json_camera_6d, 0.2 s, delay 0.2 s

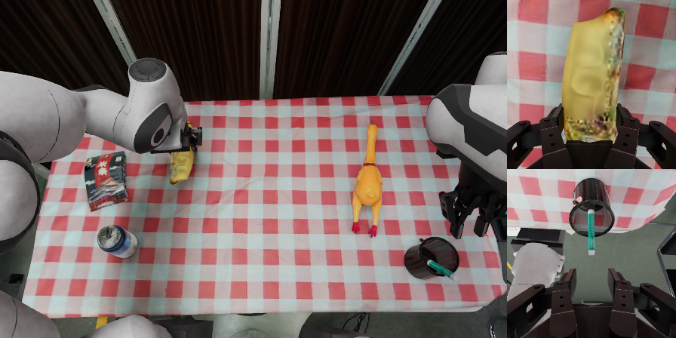R 422 116 665, 7 89 45, 100 -9 2, 38. L -198 -57 939, 0 40 92, -100 7 -3, 54. Camera 899, -1 -39 -92
{"right": {"position": [0.422, 0.116, 0.665], "rotation": [-0.063, -0.446, 0.893, 0.995, -0.092, 0.024], "gripper": 0.038}, "left": {"position": [-0.198, -0.057, 0.939], "rotation": [0.078, 0.915, -0.396, -0.997, 0.072, -0.029], "gripper": 0.054}}

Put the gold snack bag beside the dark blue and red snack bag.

{"right": {"position": [0.422, 0.117, 0.665], "rotation": [-0.063, -0.446, 0.893, 0.995, -0.092, 0.024], "gripper": 0.038}, "left": {"position": [-0.241, -0.024, 0.936], "rotation": [0.077, 0.916, -0.394, -0.997, 0.077, -0.017], "gripper": 0.015}}
